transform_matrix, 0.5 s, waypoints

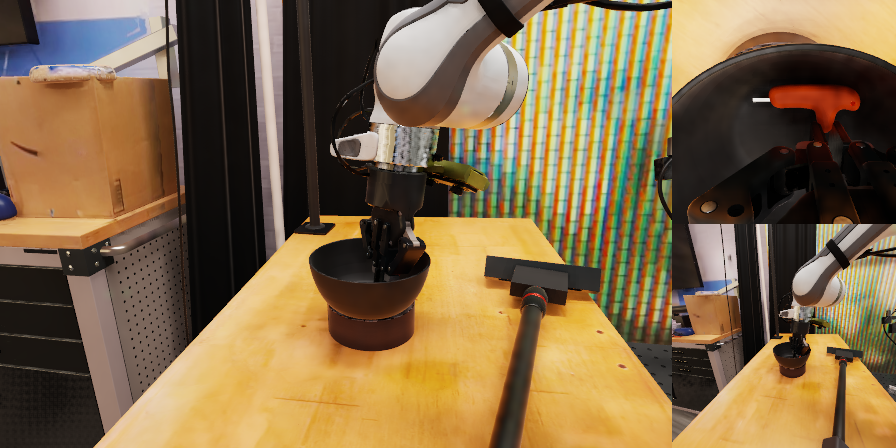R 520 12 79, 10 9 -99, -62 78 1, 11. Camera 431 545 335, 26 -92 -29, -96 -26 -4
matrix: -0.774 -0.624 0.105 0.520 -0.617 0.781 0.093 0.012 -0.140 0.007 -0.990 0.079; gripper: 0.011

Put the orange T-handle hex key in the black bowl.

matrix: -0.769 -0.629 0.119 0.522 -0.620 0.778 0.102 0.005 -0.157 0.004 -0.988 0.079; gripper: 0.000
